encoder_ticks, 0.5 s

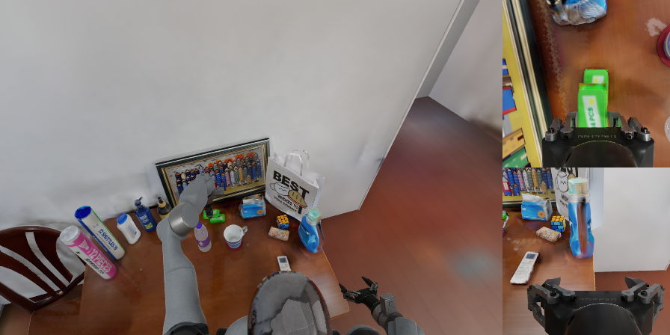R joints -120 72 70 134 21 -33 -38, 305 -334 168, 78 24 -57, 28 -96 -2, 102. L joints 155 71 -60 -37 -59 11 53, 689 303 68, 14 3 -99, -98 -13 -15, 48. Camera -106 50 1297, 68 2 -73, 2 -100 -2
686,2866,2845,3576,2283,1678,1620,102,3817,2857,1371,1627,1373,2177,2649,48

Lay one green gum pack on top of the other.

686,2866,2845,3576,2283,1678,1620,102,3868,2896,1360,1680,1367,2172,2646,37
